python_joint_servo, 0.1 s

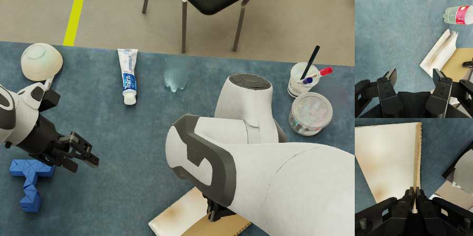R joints 5 -12 12 -161 19 121 13, 229 -133 127, -48 11 -87, -74 -59 33, 3. L joints 11 -10 -8 -157 -45 122 -5, 316 151 151, -21 -59 -78, 1 -80 60, 60. Camera 48 -63 1008, 41 2 -91, 4 -100 0
right.servo_j([0.083, -0.215, 0.213, -2.807, 0.329, 2.116, 0.224])
right.gripper.move(0.003)
left.servo_j([0.196, -0.167, -0.147, -2.748, -0.783, 2.122, -0.089])
left.gripper.move(0.060)

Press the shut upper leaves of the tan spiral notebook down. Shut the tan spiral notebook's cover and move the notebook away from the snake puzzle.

right.servo_j([0.006, -0.266, 0.139, -2.874, 0.425, 2.140, 0.333])
right.gripper.move(0.000)
left.servo_j([0.196, -0.167, -0.147, -2.748, -0.783, 2.123, -0.089])
